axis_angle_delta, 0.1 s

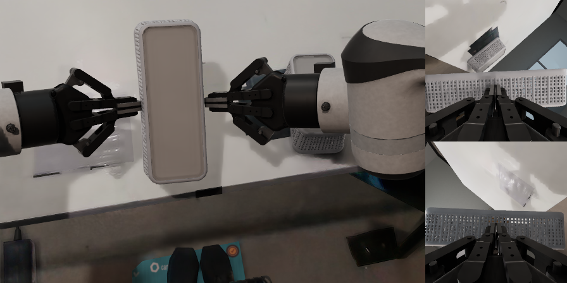R 602 -29 174, 26 90 -35, -76 -3 -65, 1. L 596 104 183, 30 -89 -34, 75 0 66, 1. Camera 170 6 863, 47 -3 -88, -6 -100 0

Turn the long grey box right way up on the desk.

right position: -0.6 1.6 1.7; rotation: 0.39 -0.82 0.42 16.5; gripper: 0.0
left position: -0.1 -2.1 0.7; rotation: -0.35 -0.88 -0.34 14.8; gripper: 0.0
